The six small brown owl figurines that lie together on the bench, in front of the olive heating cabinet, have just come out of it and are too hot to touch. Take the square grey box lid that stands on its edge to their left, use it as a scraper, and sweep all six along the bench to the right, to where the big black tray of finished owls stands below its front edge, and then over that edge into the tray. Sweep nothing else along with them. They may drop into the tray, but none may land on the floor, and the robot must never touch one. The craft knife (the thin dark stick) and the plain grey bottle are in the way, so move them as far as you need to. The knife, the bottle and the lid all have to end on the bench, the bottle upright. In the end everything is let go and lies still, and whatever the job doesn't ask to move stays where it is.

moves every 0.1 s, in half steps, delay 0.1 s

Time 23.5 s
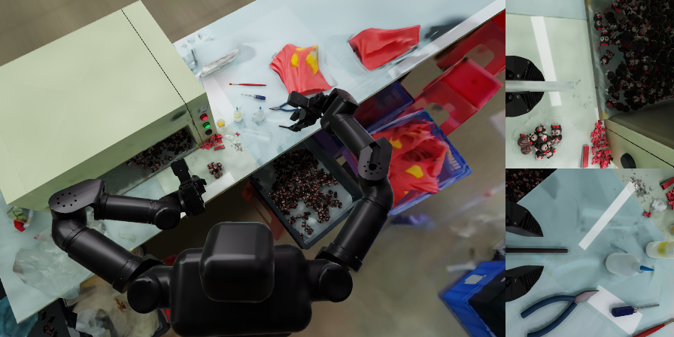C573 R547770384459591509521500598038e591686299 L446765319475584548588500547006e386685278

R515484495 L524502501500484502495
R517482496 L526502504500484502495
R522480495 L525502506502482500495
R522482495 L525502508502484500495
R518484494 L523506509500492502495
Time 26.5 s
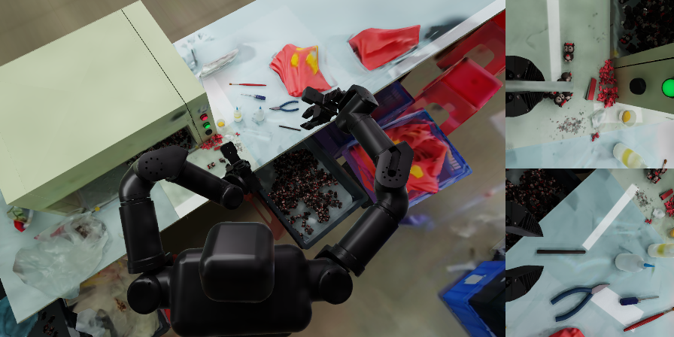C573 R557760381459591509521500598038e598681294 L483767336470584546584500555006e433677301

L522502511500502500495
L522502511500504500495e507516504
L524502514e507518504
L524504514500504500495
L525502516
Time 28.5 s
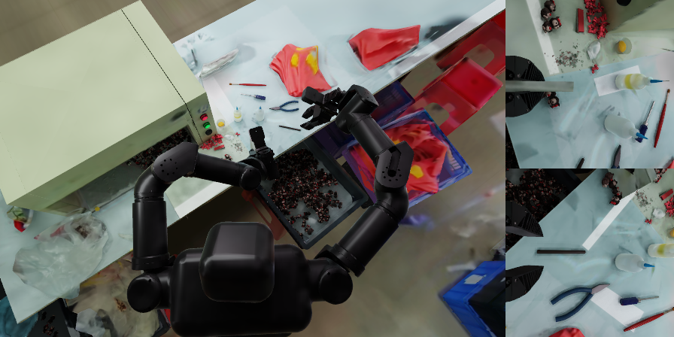C573 R557760381459591509521500598038e598681294 L508767351483584552595500531006e442683302

L521502515500514500495
L521500515500516500495
L526500514500522500495
L526498514502522500495
L524498514502522500495e489512502
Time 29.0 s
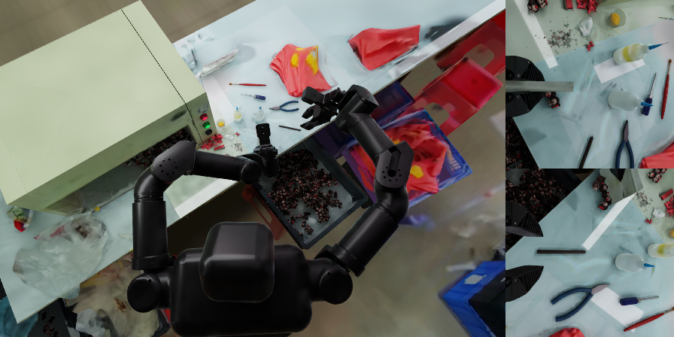C573 R557760381459591509521500598038e598681294 L514767354493584554599500514006e442683302

L522498513502524500495e485518501
L523502507498526500495
L527502506500528500495
L527498508502528500495
L523500505502528500495e490514500
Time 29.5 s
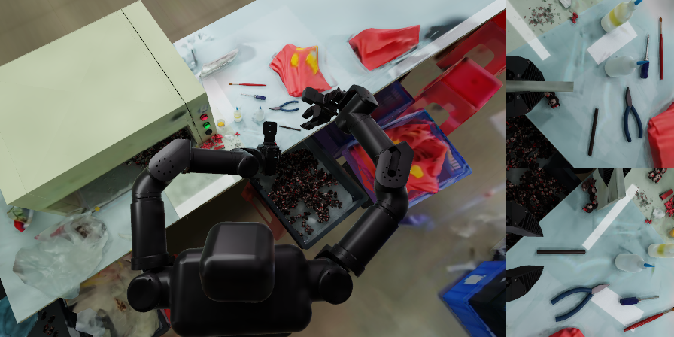C573 R557760381459591509521500598038e598681294 L521767356507584554599500488006e440684302

L524498503502528500495e489520502
L525504498498526500495
L528502496500524500495
L528500496500524500495
L526500494500522502495e504512501
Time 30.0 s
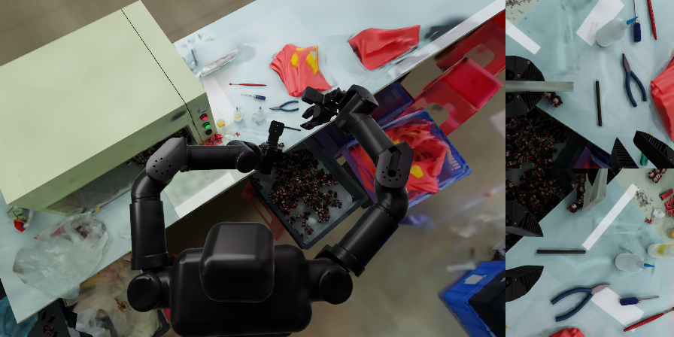C573 R557760381459591509521500598038e598681294 L529767355521584550593499463006e439685303

L523498497502518502495e504518501
L525502489500514498495
L523502489500514498495
L517504489500510500495
L513498495500508502495
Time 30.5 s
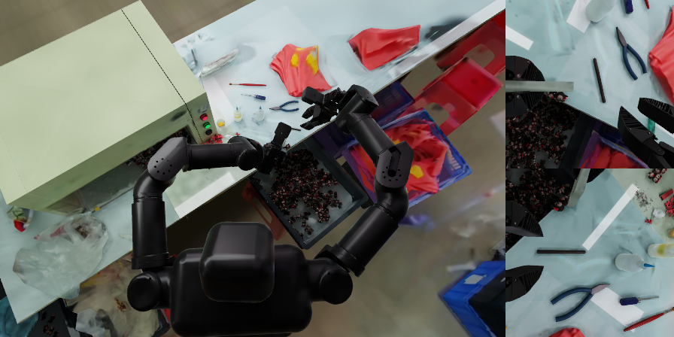C573 R557760381459591509521500598038e598681294 L534767353527584547587499451006e441687303

L515496495500510502495e504516501
L515496495502510500495e502522500
L510502494
L502496498
L500490500
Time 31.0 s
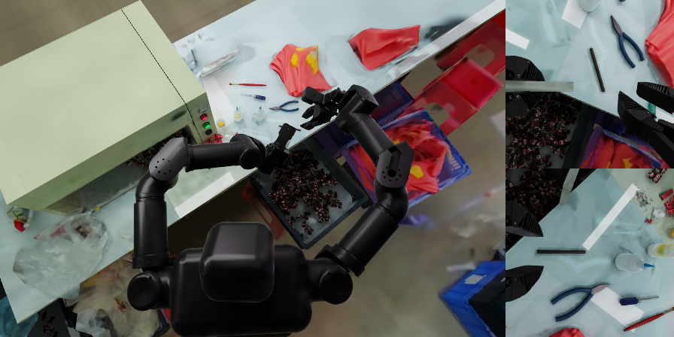C573 R557760381459591509521500598038e598681294 L537766352529584546584500446006e441689303

L500488500
L500488502e496512499
L500490502e496516501
L500494500
L500494500
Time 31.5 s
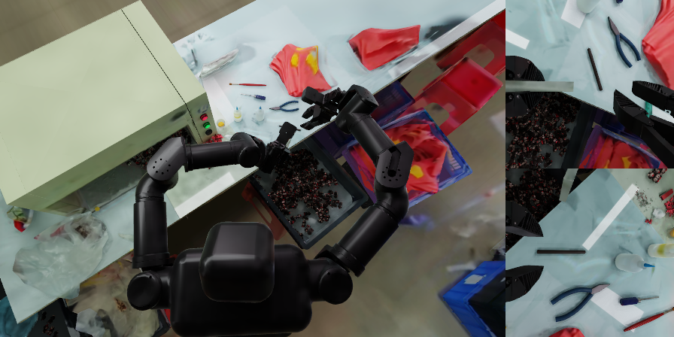C573 R557760381459591509521500598038e598681294 L537763352530584546584500446006e441689303

L498496500
L498496500
L500494502
L500494502e498512500
L500494502e498514500
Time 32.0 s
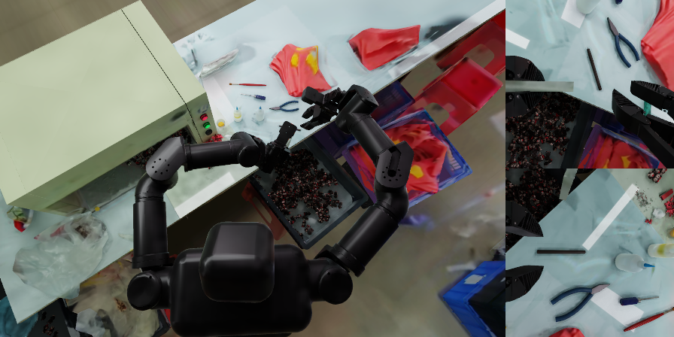C573 R557760381459591509521500598038e598681294 L537761352529584546584500446006e440689303

L500498500
L498496502
L498496502
L500496502
L500496502
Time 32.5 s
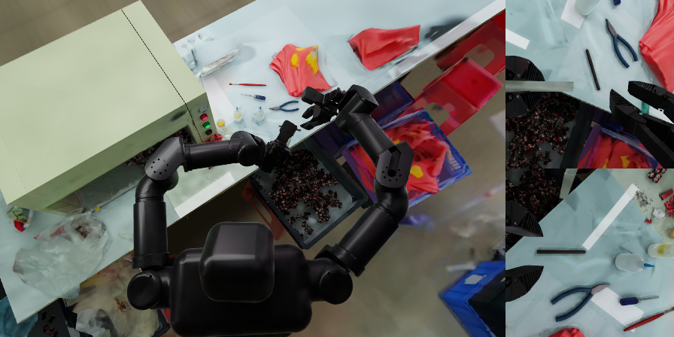C573 R557760381459591509521500598038e598681294 L537760352530584546584500446006e440690303

L500494502
L500494500
Le500512500
Le500514500
hold
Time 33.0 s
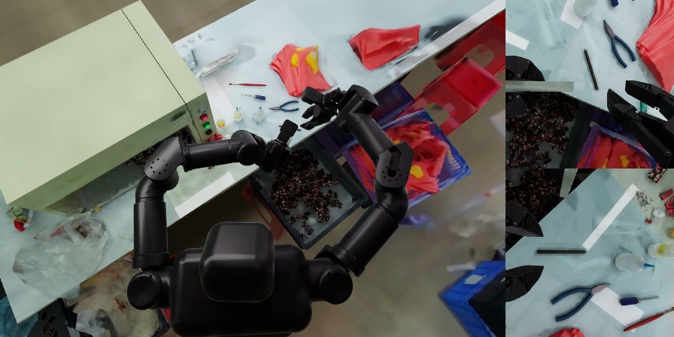C573 R557760381459591509521500598038e598681294 L537759351530584546584500446006e440691303

L497502503
L497502503
hold
hold
hold
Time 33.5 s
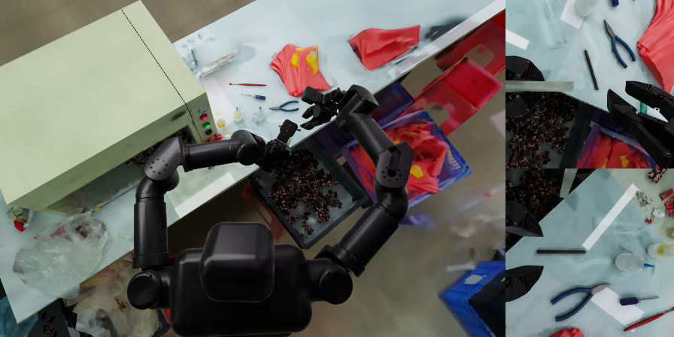C573 R557760381459591509521500598038e598681294 L537759352529584546584500446006e439690302

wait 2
L491500502500498500495e494498501
L471498512504492501495e480488499
L440496521507486504495e459474499
L408496524509482504495e440462494
L380496524509476504495e423452488
L353496516507468506495e412446480
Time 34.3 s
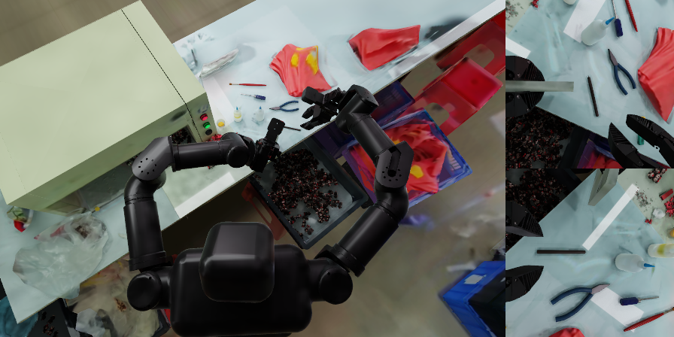C573 R557760381459591509521500598038e598681294 L518759357520581554591504459006e427684300

L337496504505464503495e406442470
L326498489504460501495e403444459
L322500472500456500495e405448450
L332502453497454497495e411456443
L349502441495456495495e419464441
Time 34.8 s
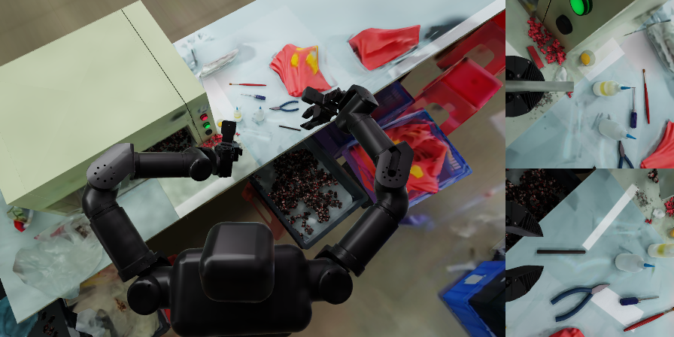C573 R557760381459591509521500598038e598681294 L470759352496581558600504502006e402672289

L372502434493460494495e429474441
L399502438493466494495e442482448
L430502449495474495495e458488460
L461500466497484495495e477492474
L487498485e490496490
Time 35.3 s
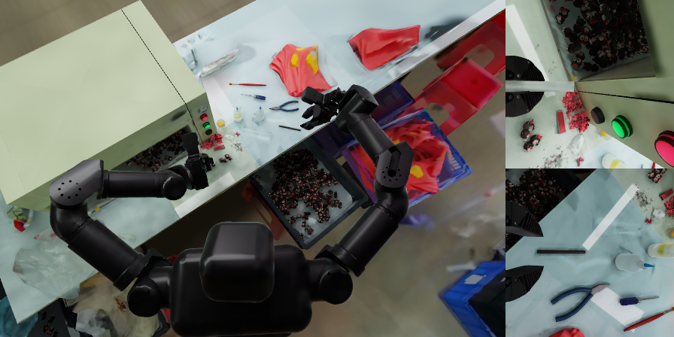C573 R557760381459591509521500598038e598681294 L450760340486584552597500525006e391668280

L498498498
hold
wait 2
L504510501
L506522501
L508532500
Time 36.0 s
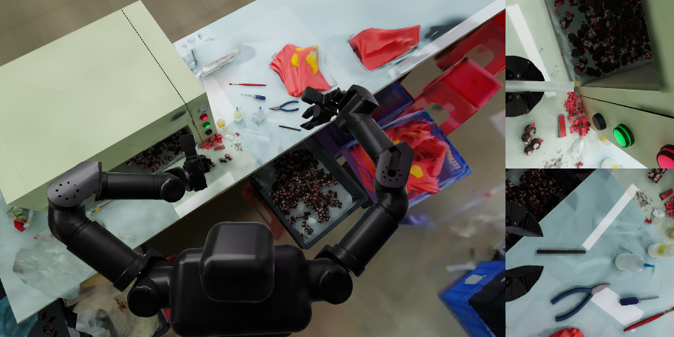C573 R557760381459591509521500598038e598681294 L450761340486584553597500526006e390669280

L508532500
L506528499
L514518501500498500495
L522510503500496500495
L530506505500496502495
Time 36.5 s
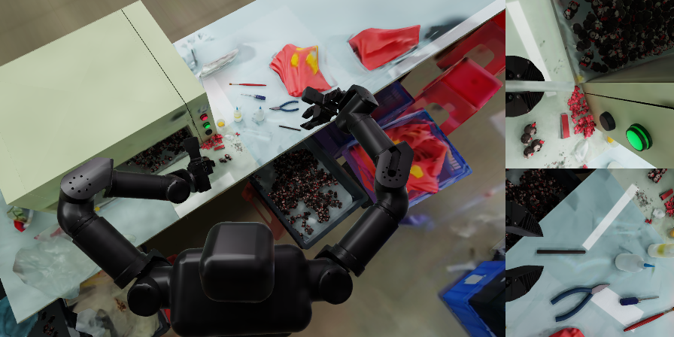C573 R557760381459591509521500598038e598681294 L453767340485584553596500528006e394672284

L530504505500496502495
L532502505500496500495
L530500505
L528500504498496500495
L525502506
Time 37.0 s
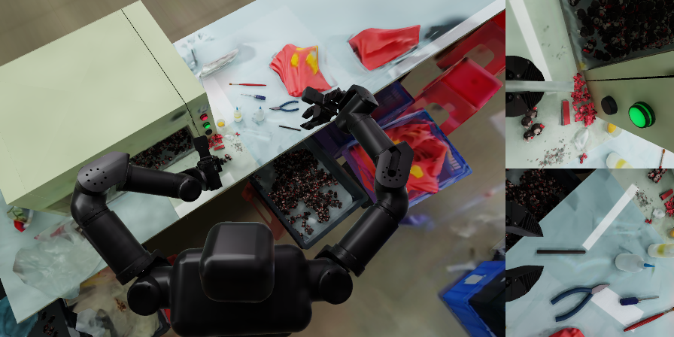C573 R557760381459591509521500598038e598681294 L460767342483584552595500531006e402673290

L529502507
L529502507
L529500507
L529500507500498500495
L527500506e534492514
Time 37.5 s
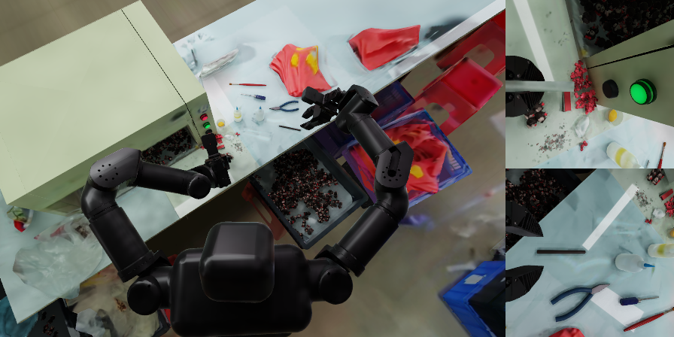C573 R557760381459591509521500598038e598681294 L467767344482584551595500532006e408674294

L527502506e532490513
L526498510
L528498511502502498495
L529500509
L529502509500502500495
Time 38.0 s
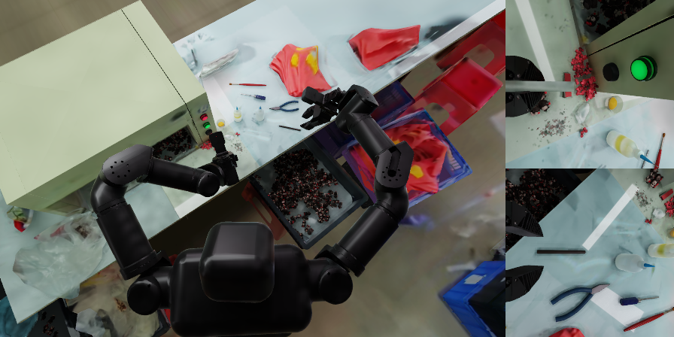C573 R557760381459591509521500598038e598681294 L474767346483584552595500532006e415674296

L531502509
L531502507498502500495
L525502506
L525500508500504500495
L527502506500506500495
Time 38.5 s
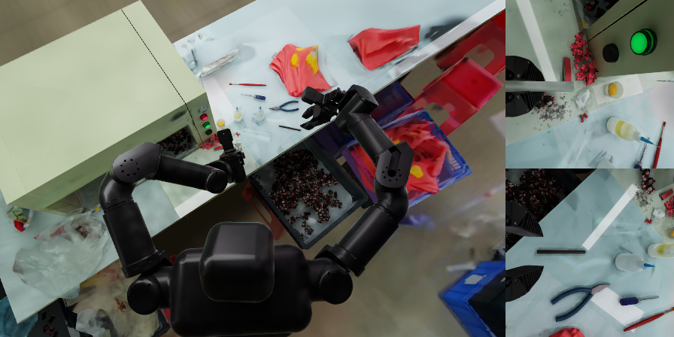C573 R557760381459591509521500598038e598681294 L481767348483584552595500530006e420675298

L531502507
L531502507500506500495
L531500507500506500495
L529500509500506500495e513516505
L531502509e511520507
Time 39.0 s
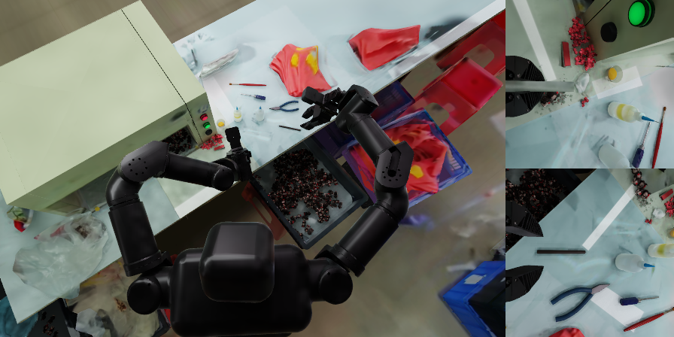C573 R557760381459591509521500598038e598681294 L488767351486583553597500525006e425676300

L525504506498504500495
L528502504498506500495
L529500507500506500495
L531500507500508500495
L531502507500508500495
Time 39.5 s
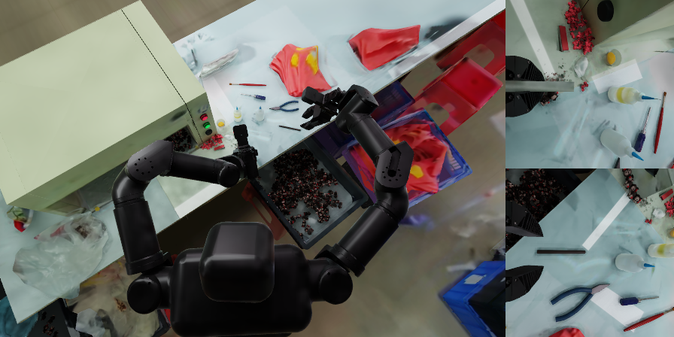C573 R557760381459591509521500598038e598681294 L494767353488584553598500521006e428678301

L529502507500508500495e509516504
L532502505498508500495e509520504
L529502507498508500495
L525500506500506500495
L527500506500508498495
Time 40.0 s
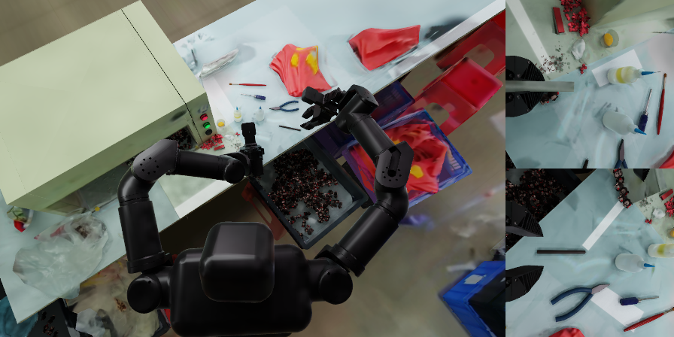C573 R557760381459591509521500598038e598681294 L501767355491584554599501515006e431680302

L532502505500510500495
L532500505500510500495e510518502
L534500506500512500495e505522503
L530504505498510500495
L526502504500508500495
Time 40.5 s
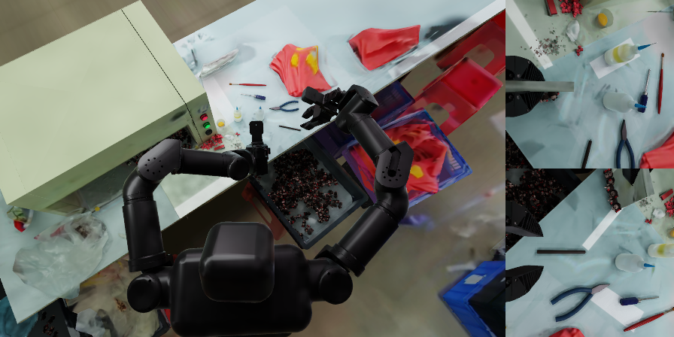C573 R557760381459591509521500598038e598681294 L508767357497584554600501505006e434683302

L528500502500510498495
L530500503500514498495e506518501
L532500503500514500495e506522501
L531504501498512500495
L529500500500512500495
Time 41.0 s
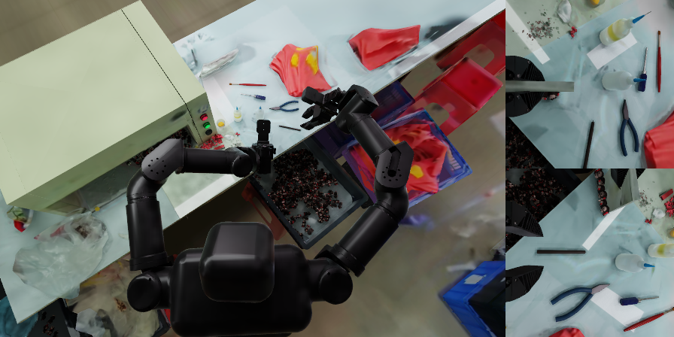C573 R557760381459591509521500598038e598681294 L516767358503584554600500494006e436685302

L529500500500514500495
L531500501500516500495e508516500
L533498501500516500495e508518502
L530502496498514500495
L531500497500516500495
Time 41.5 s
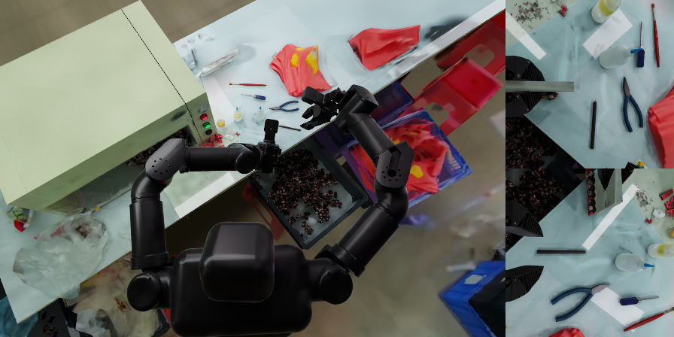C573 R557760381459591509521500598038e598681294 L523767358510584553598500481006e439687303

L531498497500518500495
L527498498500516500495e506512499
L527498498502518500495e504516501
L531502491500520498495
L529500490500518498495
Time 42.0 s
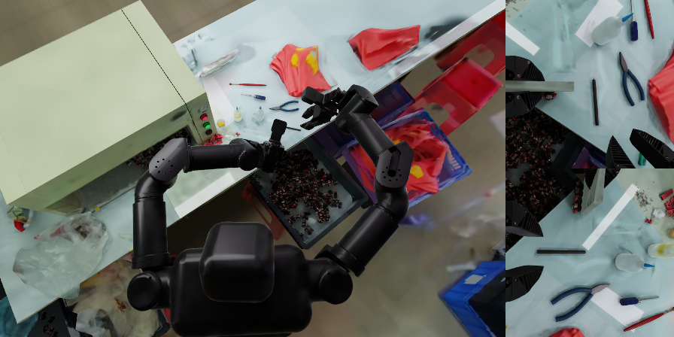C573 R557760381459591509521500598038e598681294 L530767357519584551594500465006e441688303

L527500490500518500495
L525498491500518502495
L523498491500516502495e506512499
L518498494500512500495e502520500
L516500491498510498495
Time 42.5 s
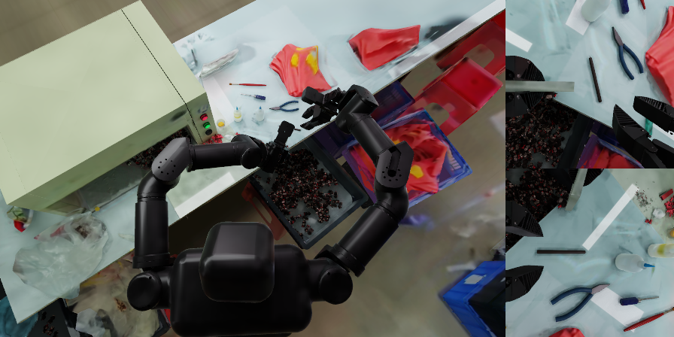C573 R557760381459591509521500598038e598681294 L536767354526584548587501452006e443688303

L514498493500512500495
L514496493500512500495
L511484496500506500495
L505474497e498502500
L504466499e496502501
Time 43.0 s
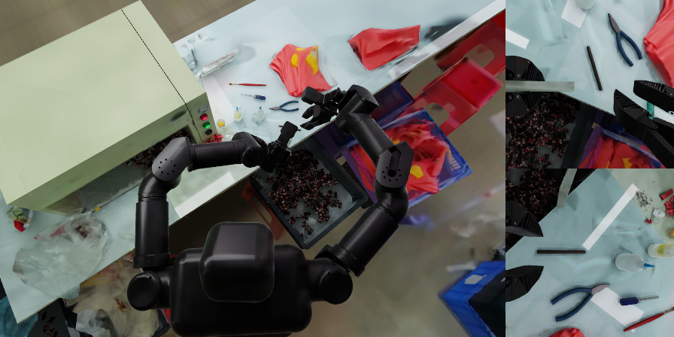C573 R557760381459591509521500598038e598681294 L538764353529584546584501446006e443688303

L504470499
L502476498
L500484500
L500494500
hold
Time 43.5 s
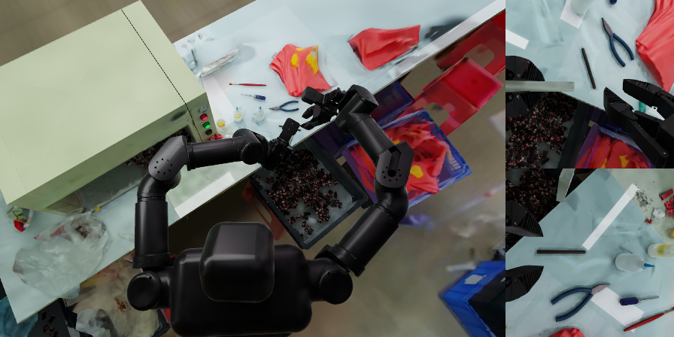C573 R557760381459591509521500598038e598681294 L539759353529584546584500446006e441688302

hold
L480502516500502498495e482508500
L428512555499502496495e441528499
L375530582497498495495e411544494
L380534567495494497495e424538491
L445520524e466520494
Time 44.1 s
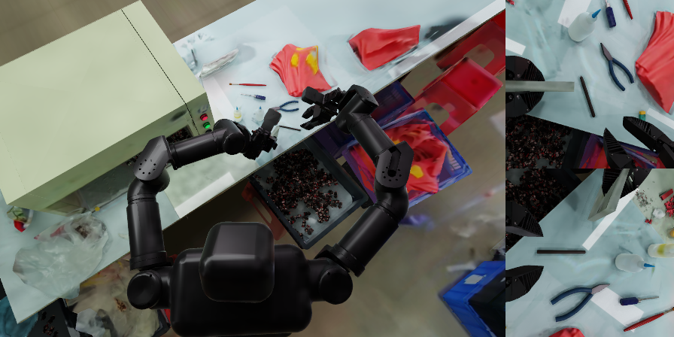C573 R557760381459591509521500598038e598681294 L518764366531584545584498446006e432692302

L496504499
L505500495
L503502497
L503502497
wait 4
L500506500
L500514500
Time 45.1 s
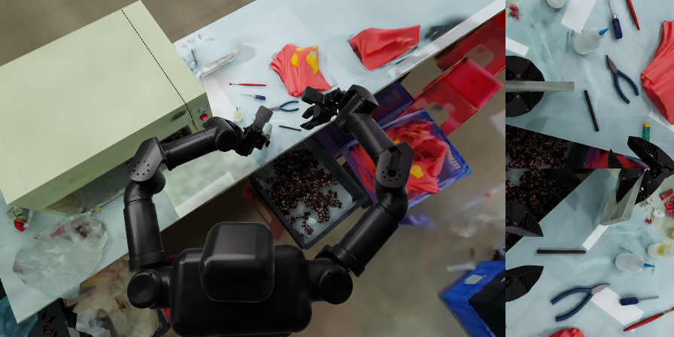C573 R557760381459591509521500598038e598681294 L518764366531584544584497446006e428695301

L500518500
L500520500
L500512502500500500540
L500504500500500500540
L500500502500500500537
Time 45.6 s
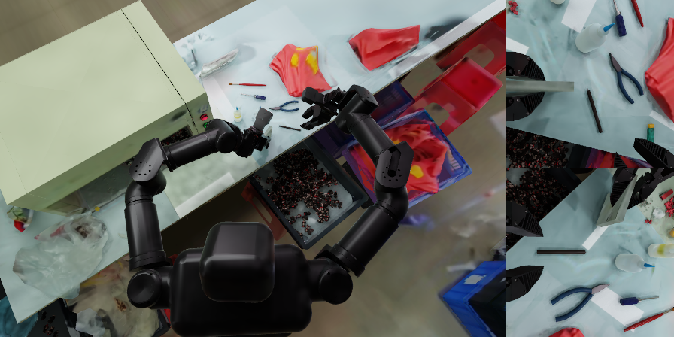C573 R557760381459591509521500598038e598681294 L518768366532584544584497446032e429696301

L500500502500500500518
L500500502500500500507
hold
hold
hold
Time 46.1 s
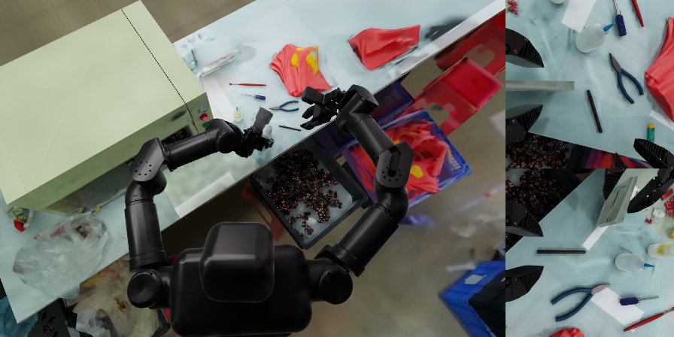C573 R557760381459591509521500598038e598681294 L518768366532584544584497446049e428696301

hold
L497490497
L494480492
L492476492
L492476492
L492476490
L492474490
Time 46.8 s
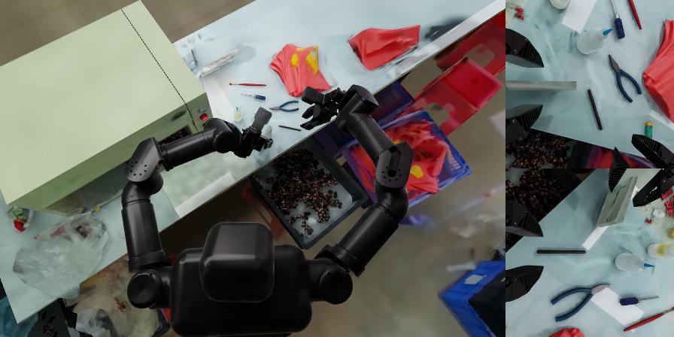C573 R557760381459591509521500598038e598681294 L516763364532584544584497445049e426694301

L492474490
L492474492
L492476492
L492476492
L492476492
